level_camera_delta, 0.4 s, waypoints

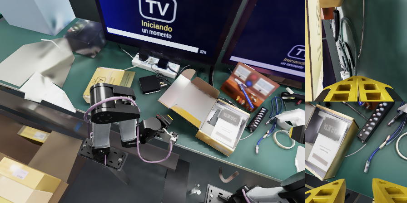R 498 542 225, -20 82 54, 95 29 -10, 30. L 80 704 367, 69 36 63, -29 93 -22, 0. Camera 750, 0 83 56, 100 0 0

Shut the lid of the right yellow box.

R500500500500500500501 L541489522501504495500
